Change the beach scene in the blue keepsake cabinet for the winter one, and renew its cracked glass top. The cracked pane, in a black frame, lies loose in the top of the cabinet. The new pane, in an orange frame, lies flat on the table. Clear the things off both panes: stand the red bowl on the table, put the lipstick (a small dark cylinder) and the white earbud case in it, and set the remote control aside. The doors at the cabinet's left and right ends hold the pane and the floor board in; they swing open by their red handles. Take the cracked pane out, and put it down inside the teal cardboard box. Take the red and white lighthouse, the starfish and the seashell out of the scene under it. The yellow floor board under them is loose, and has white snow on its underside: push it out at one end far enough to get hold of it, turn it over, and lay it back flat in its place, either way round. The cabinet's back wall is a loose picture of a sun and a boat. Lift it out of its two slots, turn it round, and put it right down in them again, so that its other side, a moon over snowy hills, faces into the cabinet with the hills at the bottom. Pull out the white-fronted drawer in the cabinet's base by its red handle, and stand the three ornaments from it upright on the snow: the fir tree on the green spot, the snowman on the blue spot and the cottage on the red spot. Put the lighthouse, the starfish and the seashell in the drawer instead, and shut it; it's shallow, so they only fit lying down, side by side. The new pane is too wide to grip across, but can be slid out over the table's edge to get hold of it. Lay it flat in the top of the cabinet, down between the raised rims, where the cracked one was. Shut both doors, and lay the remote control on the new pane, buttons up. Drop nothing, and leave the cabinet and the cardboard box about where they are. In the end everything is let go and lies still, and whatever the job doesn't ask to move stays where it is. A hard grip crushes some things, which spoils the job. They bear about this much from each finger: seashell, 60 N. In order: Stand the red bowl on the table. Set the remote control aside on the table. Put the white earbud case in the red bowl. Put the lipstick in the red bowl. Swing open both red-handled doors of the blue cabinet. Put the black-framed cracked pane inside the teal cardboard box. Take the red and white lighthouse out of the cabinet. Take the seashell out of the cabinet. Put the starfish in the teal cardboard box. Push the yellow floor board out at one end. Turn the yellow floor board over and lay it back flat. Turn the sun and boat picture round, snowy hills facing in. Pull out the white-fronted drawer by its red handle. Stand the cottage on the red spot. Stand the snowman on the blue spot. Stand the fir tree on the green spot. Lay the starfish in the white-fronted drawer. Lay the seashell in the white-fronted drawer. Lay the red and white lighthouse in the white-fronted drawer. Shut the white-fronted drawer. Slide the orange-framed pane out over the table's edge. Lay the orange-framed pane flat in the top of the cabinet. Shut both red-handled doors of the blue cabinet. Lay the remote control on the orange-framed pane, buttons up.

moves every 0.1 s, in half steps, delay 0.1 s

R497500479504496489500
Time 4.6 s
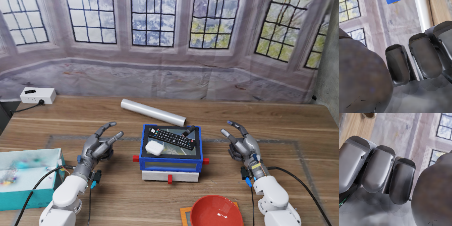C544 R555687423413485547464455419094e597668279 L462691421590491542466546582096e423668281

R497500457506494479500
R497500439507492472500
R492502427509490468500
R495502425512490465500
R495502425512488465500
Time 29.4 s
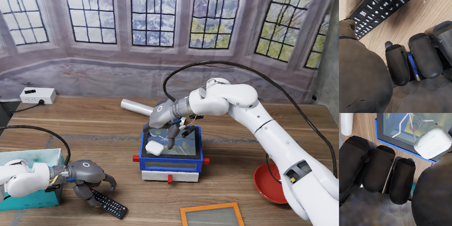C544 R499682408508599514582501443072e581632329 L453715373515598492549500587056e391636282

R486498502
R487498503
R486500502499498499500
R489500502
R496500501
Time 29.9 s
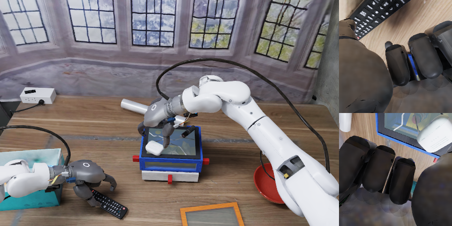C544 R496681409509599514583500444072e578631331 L453715373515598492549500587056e391636282

Le503510497
Le503510497
hold
hold
hold
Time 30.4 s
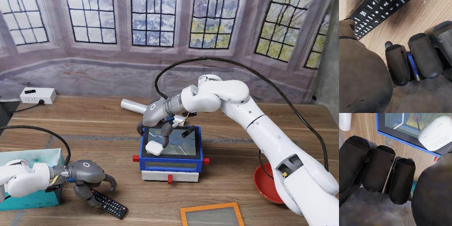C544 R495681409509599514583500444072e577631331 L453715373515598492549500587056e391637281

R503514500
R504528502
R504536499
R503534497
R501526499
R501520499
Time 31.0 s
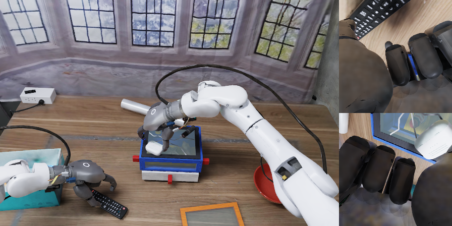C544 R496687409509598515583500444072e577632331 L453715373515598492549500587056e391637281

R500514497
R497512497
R499514499
R499518499
R497518497
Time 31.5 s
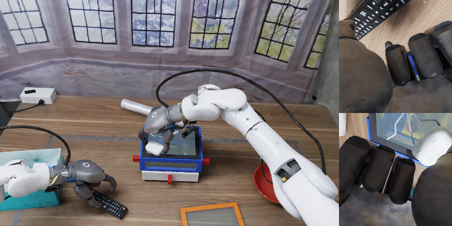C544 R496690409510598515583500444072e577633330 L453715373515598492549500587056e391637281

R497512497
R497504497500500500460
R499500499500500500460
R499500499500500500460
R499500499500500500460
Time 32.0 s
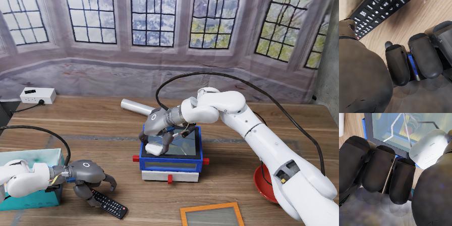C544 R496692409510598515583500444056e577633330 L453715373515598492549500587056e391637281

R499500499500500500460
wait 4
R500478500
R500454500
R528440502501502501490
R559438504501506501490
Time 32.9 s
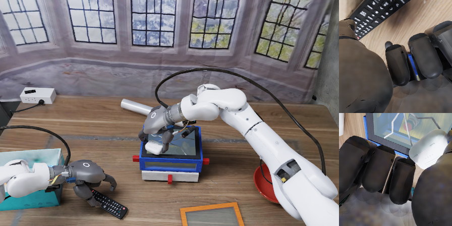C544 R497686408510599514583500444056e579633329 L453715373515598492549500587056e391637281

R576466502503508500490
R572492497503508500490
R571506493501508501490
R549504494501506501490
R549504494501506501490
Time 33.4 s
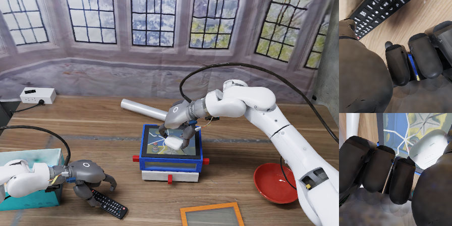C544 R514683408511598514579500439056e591635325 L453715373515598492549500587056e391637281

R557504492501506501490
R575508495500508500490
R549506494
R547508493501506501490
R557510489501506501490
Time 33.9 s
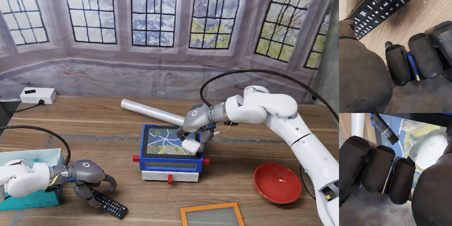C544 R528685406511598514576500435056e600637319 L453715373515598492549500587056e391637281

R574514490500508500490
R549508494
R547508493500506500490
R557512489501506501490
R573518489500508500490e543492464
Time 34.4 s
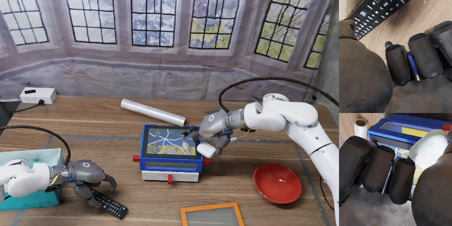C544 R542688404512598513572501431056e607638312 L453715373515598492549500587056e391637281

R550512493500506500490e530490476
R547514493500506500490
R554518489500506500490
R574522487499508499490
R549514492
